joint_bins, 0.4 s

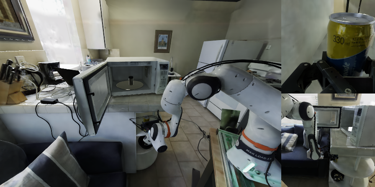R joints 10 62 -2 -108 -124 108 -9, 648 -93 338, 69 -69 -19, -71 -71 0, 58. Camera 323 587 982, 45 -79 -41, -86 -50 2

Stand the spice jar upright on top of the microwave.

128 127 129 128 130 128 127 254
